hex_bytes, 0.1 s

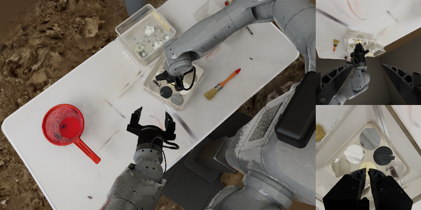R 65 1024 353, 0 100 1, -97 1 -24, 9. L -13 820 173, 7 56 83, -97 -15 18, 78. Camera 1060, 0 97 23, 100 0 0

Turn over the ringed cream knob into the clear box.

8027FE805800800800B32800800800800800800002
